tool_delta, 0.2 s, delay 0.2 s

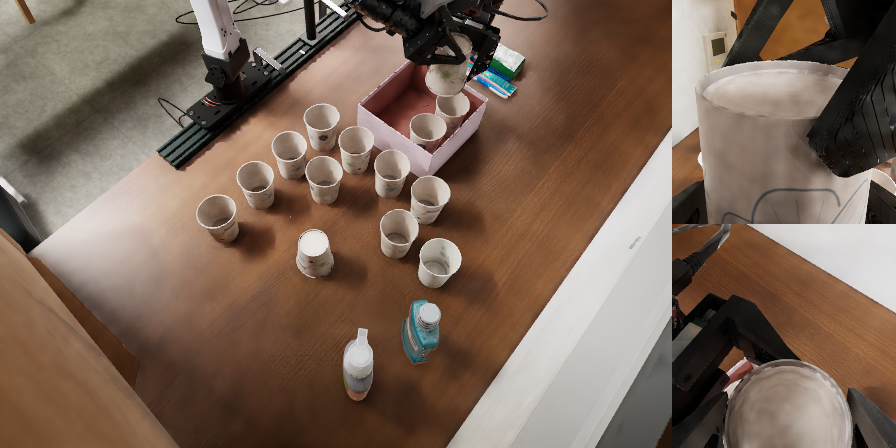R 189 569 614, 81 59 3, 4 0 -100, 53. L 193 620 617, -45 2 -89, -89 -3 45, 69. Camera 871, 0 89 46, 100 0 0

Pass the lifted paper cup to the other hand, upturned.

R500500500500500500499 L500501500500500500492
